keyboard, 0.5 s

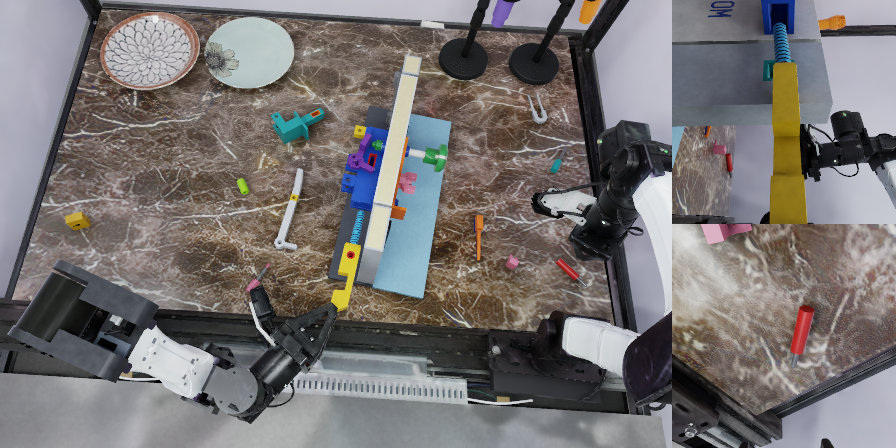R 432 790 292, 13 99 -9, 63 -2 78, 28. L 6 777 178, 68 -1 73, -1 -100 -1, 16. Camera 926, 2 92 39, 100 -2 0

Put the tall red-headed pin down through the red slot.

R> d14 f7 s1 k4 e3 l2 x1 L> x16
